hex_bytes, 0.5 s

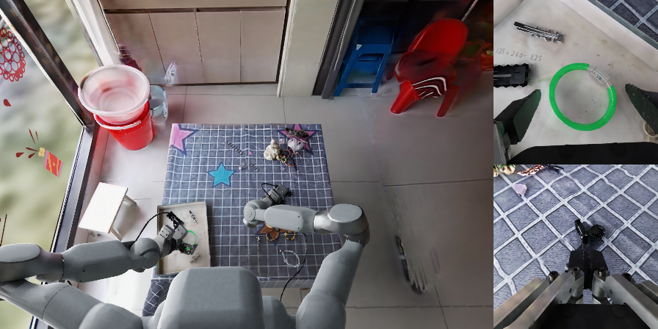R 205 1277 573, 48 70 52, 73 0 -69, 3. L -216 1272 365, 31 87 39, 79 0 -61, 92. Camera 1291, 2 87 50, 100 -2 0

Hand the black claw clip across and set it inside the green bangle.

9218046D2800800800FFF800800800800800800147
